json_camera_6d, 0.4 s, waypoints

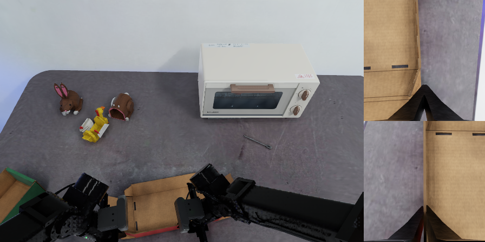R -3 281 681, -58 57 58, -19 -79 58, 2. L -151 288 635, 42 54 73, 14 76 -64, 0. Camera 739, 1 -62 -79
{"right": {"position": [-0.003, 0.281, 0.681], "rotation": [-0.788, -0.227, -0.572, -0.193, -0.791, 0.580], "gripper": 0.002}, "left": {"position": [-0.151, 0.288, 0.635], "rotation": [0.898, -0.371, -0.239, 0.144, 0.759, -0.635], "gripper": 0.000}}

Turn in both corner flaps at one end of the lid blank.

{"right": {"position": [-0.002, 0.278, 0.684], "rotation": [-0.804, -0.226, -0.550, -0.172, -0.797, 0.579], "gripper": 0.000}, "left": {"position": [-0.152, 0.293, 0.660], "rotation": [0.896, -0.377, -0.233, 0.171, 0.779, -0.603], "gripper": 0.000}}
